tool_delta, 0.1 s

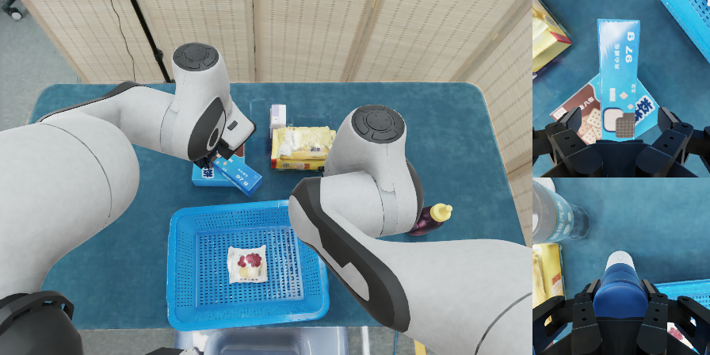R 152 694 219, 1 100 0, -2 0 -100, 44. L -104 715 344, 0 100 -1, -63 -1 -77, 85. Camera 854, 1 93 36, 100 -1 0

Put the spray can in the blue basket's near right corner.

R500501423500500500460 L500500500500500500500
